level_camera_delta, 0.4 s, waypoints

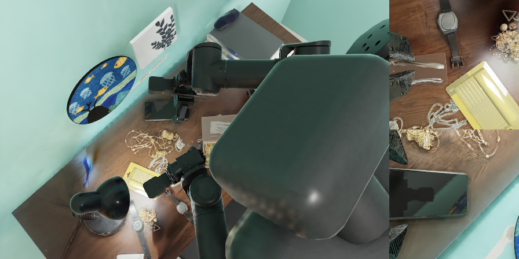R -83 1014 376, -34 94 -2, -5 1 100, 90. L -28 990 123, -3 100 -2, -52 0 85, 16. Camera 1018, 0 96 28, 100 0 0

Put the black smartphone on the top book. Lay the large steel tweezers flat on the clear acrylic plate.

R486499500500500500501 L500506501500498500484
